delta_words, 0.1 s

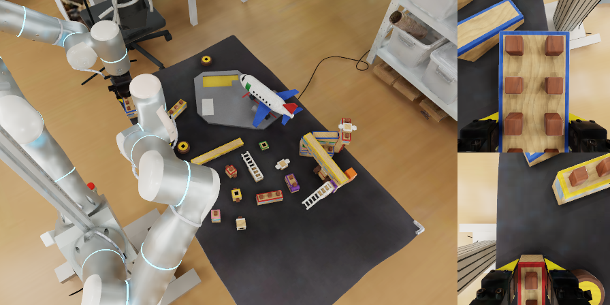R -258 1235 735, 0 100 0, 83 1 56, 31. L -426 1236 991, 1 100 0, -94 1 -33, 63. Camera 1260, 0 87 50, 100 0 0

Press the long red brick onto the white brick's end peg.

R right 1 down 2 near 1 close 31 L right 0 close 40
